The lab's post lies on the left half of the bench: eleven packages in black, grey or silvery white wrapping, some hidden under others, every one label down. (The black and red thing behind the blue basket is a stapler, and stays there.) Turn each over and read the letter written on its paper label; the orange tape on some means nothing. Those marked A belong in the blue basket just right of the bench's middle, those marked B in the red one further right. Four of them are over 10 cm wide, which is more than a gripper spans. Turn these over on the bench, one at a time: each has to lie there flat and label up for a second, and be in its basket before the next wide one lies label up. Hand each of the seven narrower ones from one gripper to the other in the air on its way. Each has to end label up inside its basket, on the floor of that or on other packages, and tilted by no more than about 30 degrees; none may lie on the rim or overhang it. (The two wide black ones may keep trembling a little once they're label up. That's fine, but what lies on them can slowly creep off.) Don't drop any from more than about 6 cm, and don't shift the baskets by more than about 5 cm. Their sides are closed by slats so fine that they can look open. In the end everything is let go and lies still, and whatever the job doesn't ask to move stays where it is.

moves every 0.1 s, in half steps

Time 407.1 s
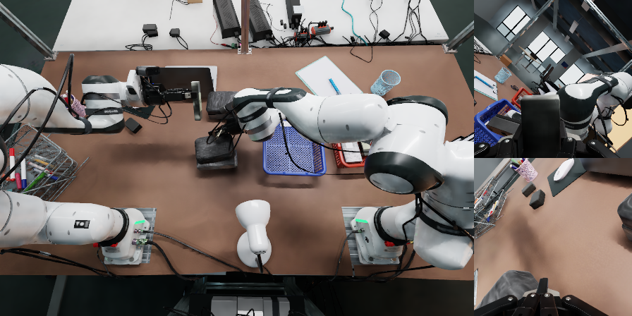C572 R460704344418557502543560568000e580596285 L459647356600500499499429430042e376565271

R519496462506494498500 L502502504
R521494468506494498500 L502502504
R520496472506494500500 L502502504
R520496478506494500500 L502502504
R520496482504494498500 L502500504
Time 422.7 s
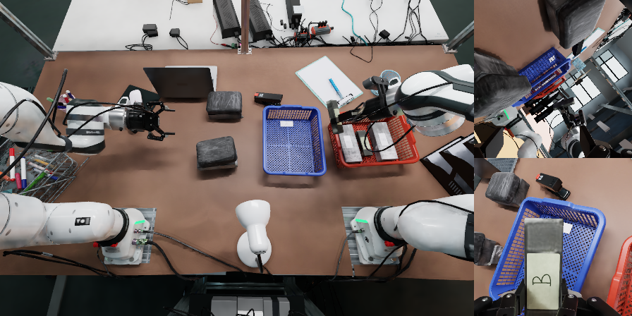C572 R588674342444582513581550531042e641564230 L433677344597525504510446583088e372564269

R574488493496508480490 L496500492434488501500
R580490493494508478490 L496500492426486499500
R592492494494508474490 L496500492414482499500
R572488495496506480490 L496500494434488501500
R574488495496508480490 L496500494432486501500
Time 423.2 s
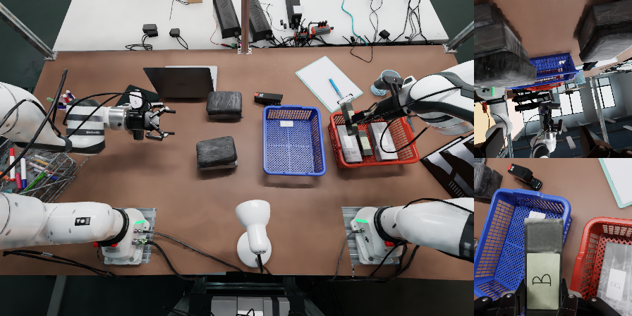C572 R602675340456589512588541525042e638565225 L433677344597525504499488599088e372564269

R580488495494508478490 L496500494426484501500
R594490494494508474490 L498498494414482499500
R572486497496506478490 L498498494436488499500
R576486499496506478490 L498498494432486499500
R580486499494508476490 L498498492424484501500
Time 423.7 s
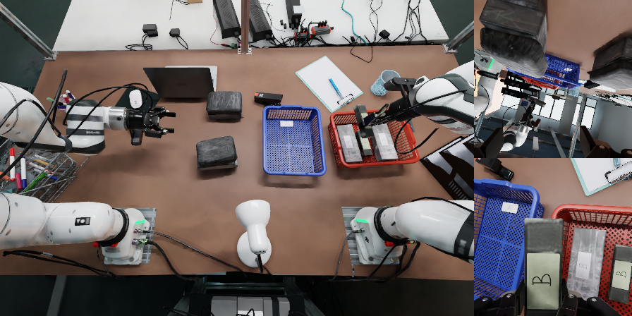C572 R617677338468594509593530519042e635566223 L433677344597525504488533594088e372564269

R594486500492508472490 L498498494414482501500
R574484503496506480490 L498498494436488501500
R574488505496506478490 L498498492434486501500
R580494503494508476490 L498500492424484501500
R592502502492508472490 L500500492412482499500
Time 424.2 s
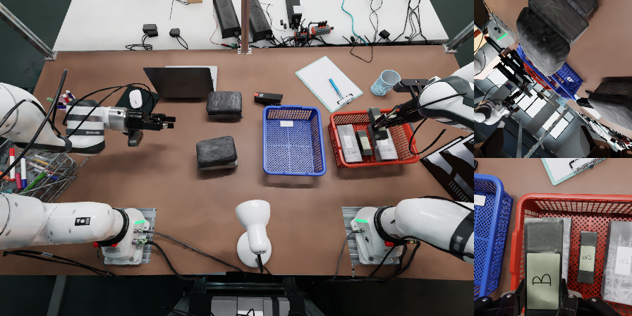C572 R631679336481598506598518513042e631566223 L433677344597525504478572566088e372564269

R572498505494506478490 L500498492434488499500
R564518507492506478490 L500498492432488501500
R558542507490506476490 L500498492422484501500
R560562509488508472490 L500498490412482501500
R544582515492506478490 L498520472428484507500
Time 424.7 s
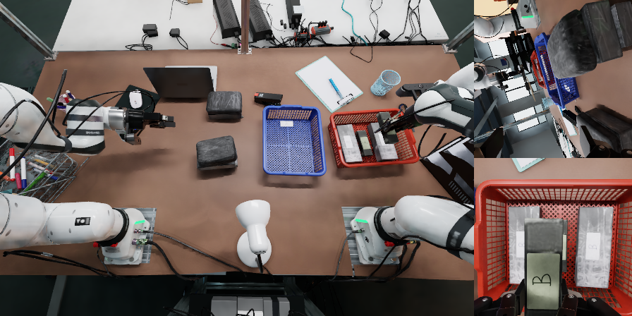C572 R642684334496600502600504507042e628565227 L433677345597525505475594521088e372564269

R528594518494502486490 L499544452446488513500
R516602520498500494490 L499562434460492519500
R512576520 L503546442474496516500
R510576520 L517544444484500510500
R510578522 L529544448492500506500
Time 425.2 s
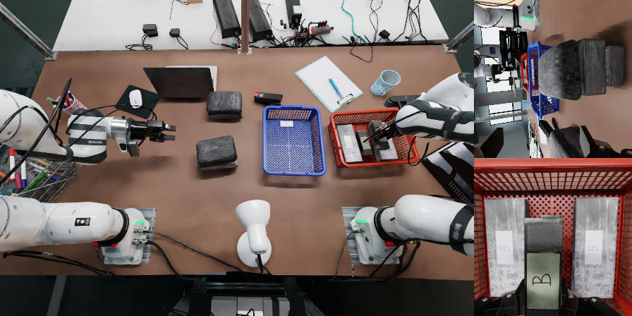C572 R644700334498600500600502505042e630562240 L432687336594533505467594500088e372564267

R508586522 L539550449494500504500
R508576520 L537546457
R506572520 L533546461
R506562522 L526546470
R506554522 L522546476
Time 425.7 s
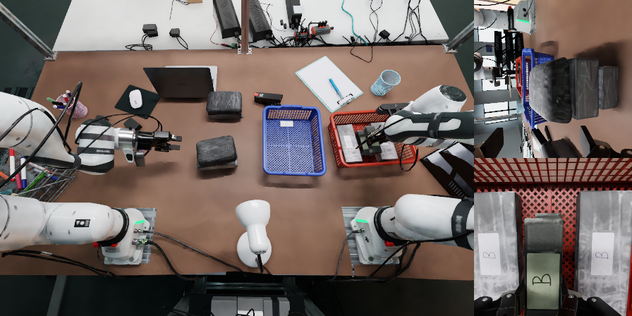C572 R644712334499600500600501505042e633562254 L436693328594535505465594498088e374564268

R504548522 L522544480
R504540522 L522540484
R504534522 L520536486
R504530522 L520532488
R504528522 L520528490
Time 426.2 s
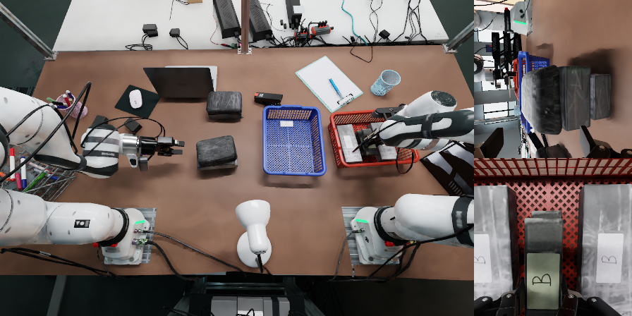C572 R644719333499600500600501505042e635563261 L437698325594535505465594497088e374565273

R504526522 L520528490
R504528522 L518526488
R504522524 L518522490
R504518524 L516518494
R502512524 L514514496
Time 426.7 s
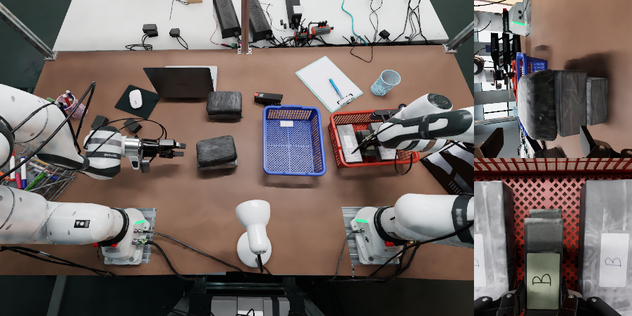C572 R645721333499600500600501505042e636563265 L438701323594535505465594497088e375566275

R502508524 L514512498
R504506526 L514512498
R504506526 L514512498
R502506522 L512510500
R500508514 L508508502
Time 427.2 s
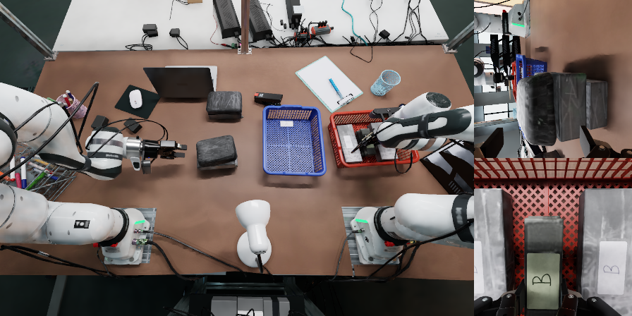C572 R645722336500600501600500506042e637564266 L439702322594535504465594498088e375566276

R500506508 L506506506
L504502510
L502500508
R500500496 L500498506
R500500496
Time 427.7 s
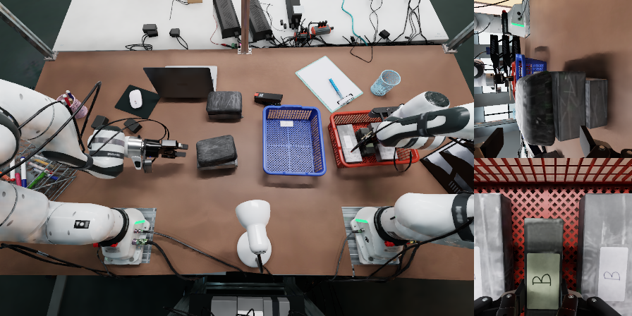C572 R645722337500600501600500506042e638564268 L440702323594534504466594498088e375567278

R500500496
R500500496
R500500496
R500500496
R500500496
R500500496
R500500496
R500500496
R500500496
R500500496498500500517
R500500496498500500517
R500500496498500500517
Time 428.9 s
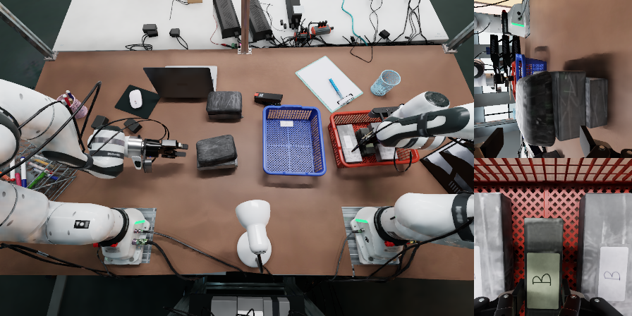C572 R645723336500600500600500506053e638564268 L440702323594534504466594498088e375567278

R500500496498500500512
hold
R500496502
R500496504
R500496504
R500496504
R500496506
R500496506
